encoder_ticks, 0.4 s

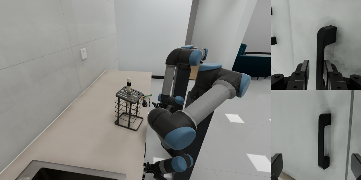R joints -116 -8 88 -80 -166 0, 283 1 221, 76 -64 0, 64 76 -1, 85. L joints -141 19 96 -231 -124 -54, 324 594 27, 63 -21 -75, 76 0 65, 20. Camera 328 1123 952, 13 -87 -48, -99 -14 0
724,1960,3049,1140,157,2052,85,446,2263,3141,-575,634,1428,20

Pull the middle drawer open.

724,1960,3049,1140,157,2052,85,511,2272,3173,-574,609,1501,20
